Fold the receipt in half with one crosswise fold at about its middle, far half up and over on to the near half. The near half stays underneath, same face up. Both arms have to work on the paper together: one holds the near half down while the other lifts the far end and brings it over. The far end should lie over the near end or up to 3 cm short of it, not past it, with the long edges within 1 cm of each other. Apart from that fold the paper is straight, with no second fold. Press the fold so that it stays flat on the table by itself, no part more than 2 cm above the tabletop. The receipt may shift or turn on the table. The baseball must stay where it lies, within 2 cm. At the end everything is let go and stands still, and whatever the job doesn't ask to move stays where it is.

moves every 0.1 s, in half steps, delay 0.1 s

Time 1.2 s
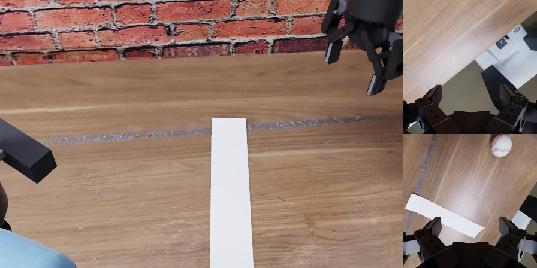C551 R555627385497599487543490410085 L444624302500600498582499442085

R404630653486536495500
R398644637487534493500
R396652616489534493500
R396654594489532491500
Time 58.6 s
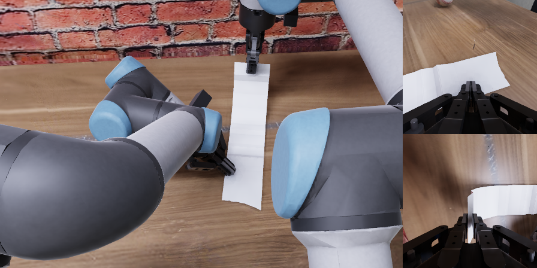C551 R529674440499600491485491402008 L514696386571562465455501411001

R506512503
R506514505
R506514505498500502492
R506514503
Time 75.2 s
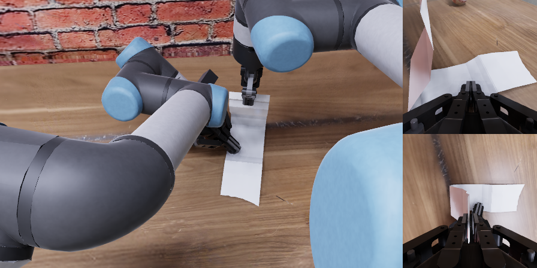C551 R523662403501600505483505402008 L517696400571561465455501411001

R495510473504500498492 L496504502
R494512475 L496504502
R495514471504500498492 L496504502
R497514472504500500492 L496504502
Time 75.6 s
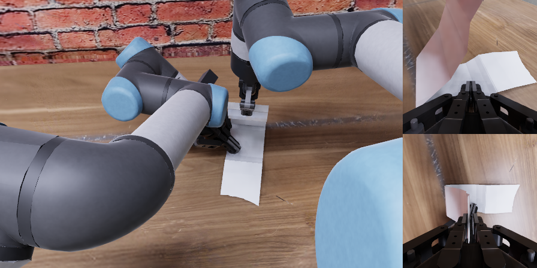C551 R522664398502600507483508402008 L517696400571561465455501411001

R495516471 L496504502
R495516471504500500492 L496504502
R494514475 L496504502
R496514476504500498492 L496504502
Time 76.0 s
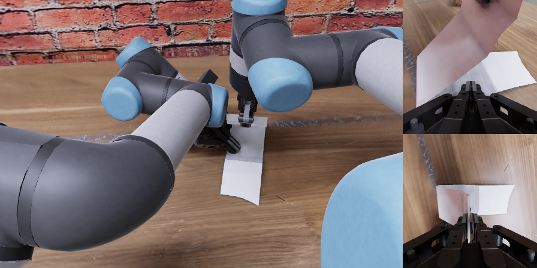C551 R521667393502599510483510402008 L517696400571561465455501411001

R496518478504500498492 L496504502
R496522476 L496504502
R496522476504500500492 L496504500
R496522476504500500492 L496504500
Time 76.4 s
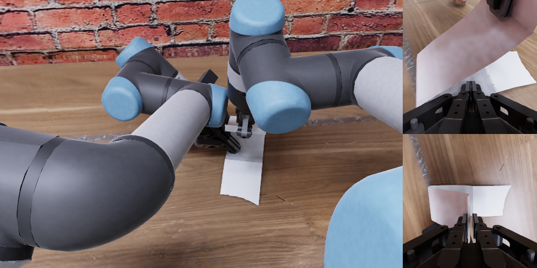C551 R521670389502599512483512402008 L517696400571561465455501411001

R496522476506500499492 L496504502
R496520480 L496504502
R496522480 L496504500
R496524481502500500492 L496504500
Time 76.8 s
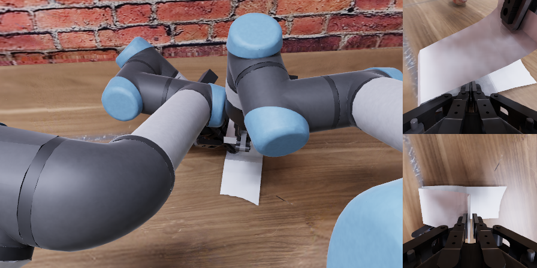C551 R520674385503599515483515403008 L517696400571561465455501411001

R496528481 L496504500
R498528484 L496504500
R498526484502500500492 L496504500
R496528483 L496504500
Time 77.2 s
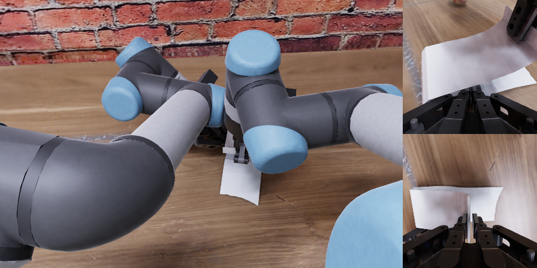C551 R520678382503599516483517403008 L517696400571561465455501411001

R496526483 L496504500
R497518490502500500492 L496504500
R499518492 L496504500
R499520492 L496504500
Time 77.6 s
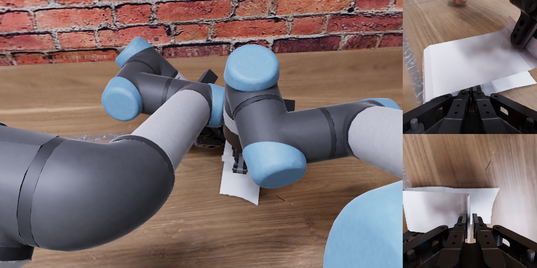C551 R519681380503598518483518403008 L517696400571561465455501411001

R497524492 L496504500
R497522492 L496504500
R499522494 L496504500
R499520494 L496504500
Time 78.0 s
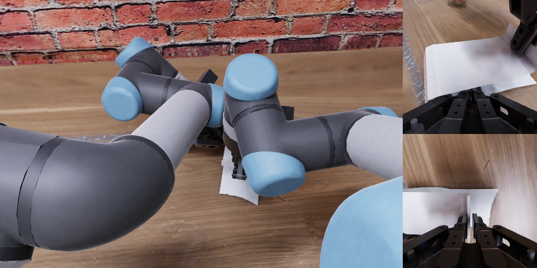C551 R519684379503598518483519403008 L517696400571561465455501411001

R499520494 L496504500
R499518494 L496504500
R499516494 L496504500
R499516494 L496504500
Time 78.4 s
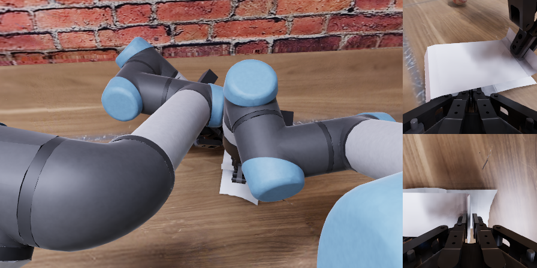C551 R519686379503598518483519403008 L517696400571561465455501411001

R499516494 L496504500
R499516494 L496504500
R497514494 L496504500
R497514494 L496504500
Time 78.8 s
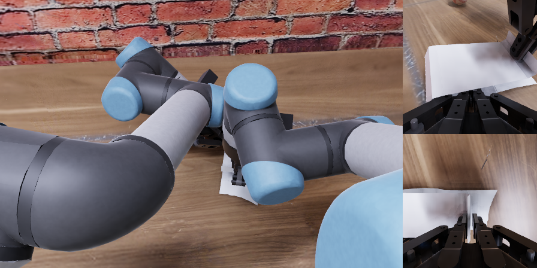C551 R519687378503598519483519403008 L517696400571561465455501411001

R499514494 L496504500
R499514494 L496504500
R499514494 L496504500
R499516494 L496504500
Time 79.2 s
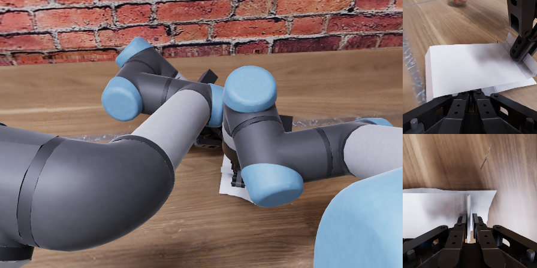C551 R519688378503598519483519403008 L517696400571561465455501411001

R499516494 L496504500
R499516492 L496504500
R499514492 L496504500
R497516492 L496504500
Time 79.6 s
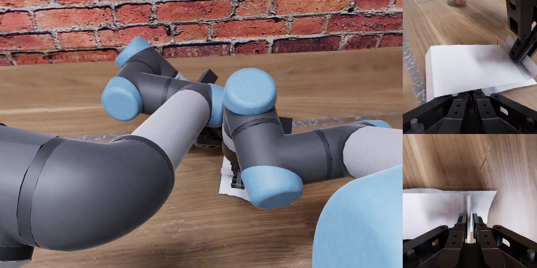C551 R519689378503598519483519403008 L517696400571561465455501411001

R497516492 L496504500
R499514492 L496504500
R499512494 L496504500
R499510494 L496504500
